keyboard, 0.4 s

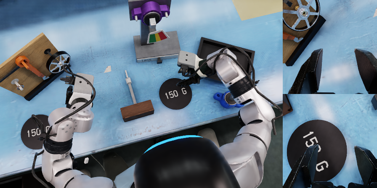R 140 673 257, -59 81 -5, 18 19 97, 50. L -203 611 195, -30 67 68, 90 43 -2, 42. Camera 720, 0 96 28, 100 0 0

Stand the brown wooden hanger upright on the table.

L> d53 f16 w15 q6 l8
